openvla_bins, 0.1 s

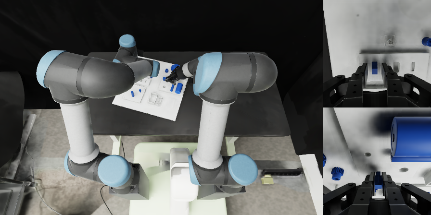R 40 -172 1190, -63 18 76, -30 85 -44, 11. L -160 -189 1215, 2 46 89, 95 26 -16, 23. Camera 1025, -2 -46 -89

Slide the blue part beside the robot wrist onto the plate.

130 127 125 128 127 128 72 128 128 128 128 128 128 0
